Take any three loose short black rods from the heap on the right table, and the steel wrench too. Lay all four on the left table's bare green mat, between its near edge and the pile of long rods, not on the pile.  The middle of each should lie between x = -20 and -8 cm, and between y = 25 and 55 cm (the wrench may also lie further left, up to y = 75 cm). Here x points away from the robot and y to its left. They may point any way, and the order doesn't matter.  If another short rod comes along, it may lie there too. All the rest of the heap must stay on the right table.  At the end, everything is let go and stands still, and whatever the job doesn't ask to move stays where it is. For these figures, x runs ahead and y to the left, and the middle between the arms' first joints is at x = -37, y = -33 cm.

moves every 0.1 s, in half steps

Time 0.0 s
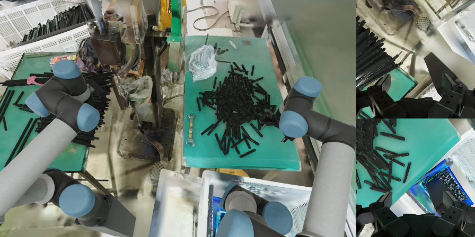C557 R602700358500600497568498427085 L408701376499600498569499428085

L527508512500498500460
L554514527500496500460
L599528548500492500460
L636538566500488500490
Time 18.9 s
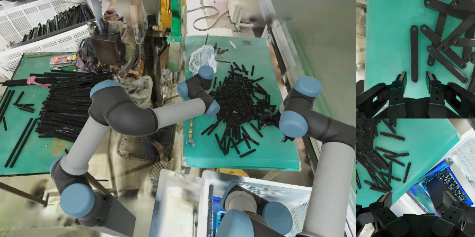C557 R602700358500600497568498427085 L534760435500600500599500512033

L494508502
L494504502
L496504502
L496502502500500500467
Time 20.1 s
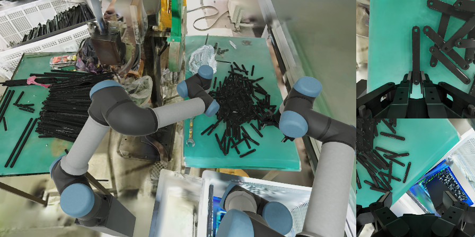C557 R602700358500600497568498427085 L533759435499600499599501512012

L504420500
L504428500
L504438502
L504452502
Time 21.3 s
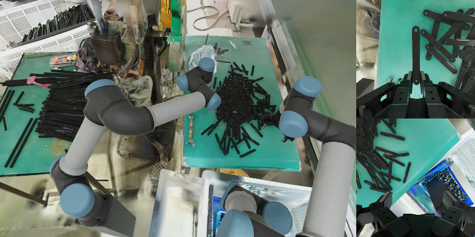C557 R602700358500600497568498427085 L533747435500600500599500512012

L500504498
L500506498
L500506498
L500506498
L500506498
L500504498
L500504498
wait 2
L473500488
L445496477
L397488458
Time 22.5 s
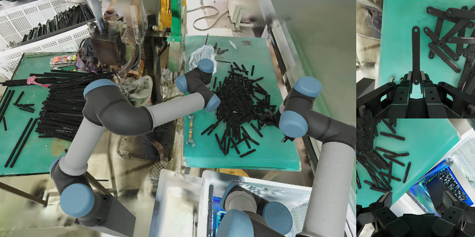C557 R602700358500600497568498427085 L531748434500600500599500512012

L358480442500498500490
L327476430502494500490
L309474421502490500490
L299474418502486500490
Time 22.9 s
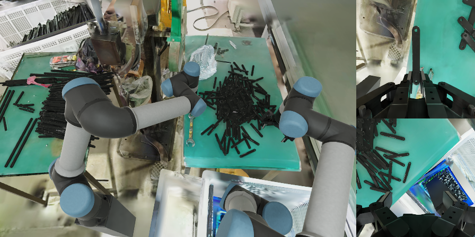C557 R602700358500600497568498427085 L513746426500600500599501514012

L293476416500484498490
L290476415500480498490
L288478415500478498490
L288478413500476498490
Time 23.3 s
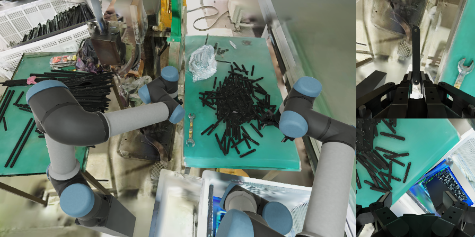C557 R602700358500600497568498427085 L488744415500600500598500521012

L290480413500476500490
L290482411502476500490
L290484411502476500490
L290486411502476500490
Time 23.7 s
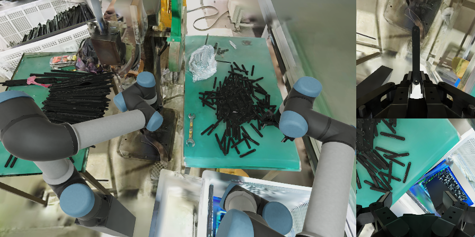C557 R602700358500600497568498427085 L463742405500600500595500531012

L290486413500476500490
L290490413500474500490
L290492413500474500490
L290494411500474498490
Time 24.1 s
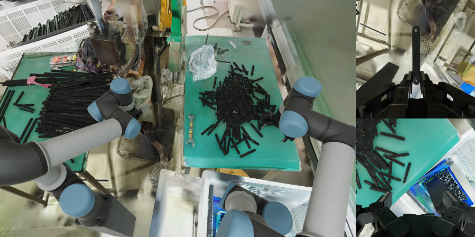C557 R602700358500600497568498427085 L438740394500600500592500540012

L290496409500476498490
L290500409500476498490
L292502408500476500490
L292506408500476500490
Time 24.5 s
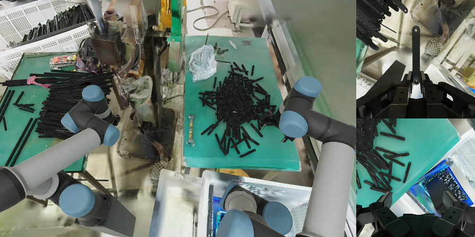C557 R602700358500600497568498427085 L413740384500600500587500549012

L292510408500476500490
L292512406500476500490
L292516406500478500490
L294522406500480500490
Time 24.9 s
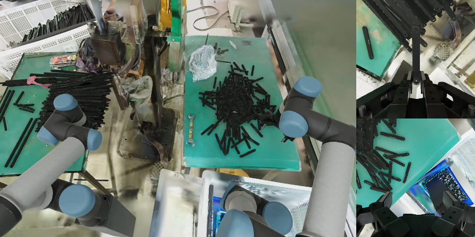C557 R602700358500600497568498427085 L388742373500600500582500557012

L294530406500482500490
L300550410500486500490
L306570414500488500490
L335600424500492500490
